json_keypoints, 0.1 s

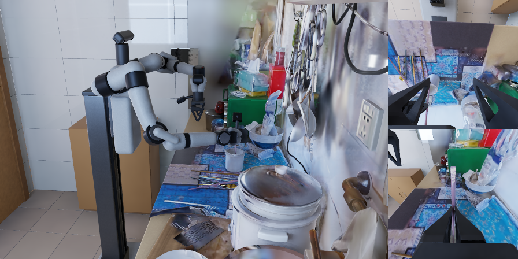R 507 67 179, 1 95 -30, 100 -1 0, 6. L 311 181 230, 1 0 -100, -2 100 0, 89. Camera 451 -1475 765, -9 93 -34, 100 10 0
{"right": {"points": [506.6, -48.0, 214.4, 494.5, 66.7, 178.7, 520.0, 66.5, 178.7]}, "left": {"points": [309.2, 180.7, 349.8, 310.0, 235.2, 229.8, 312.0, 126.2, 229.9]}}

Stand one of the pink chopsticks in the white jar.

{"right": {"points": [507.6, -48.4, 214.5, 497.7, 66.3, 179.1, 517.7, 66.3, 179.2]}, "left": {"points": [310.4, 182.6, 349.8, 311.3, 237.0, 229.8, 313.2, 128.1, 229.9]}}
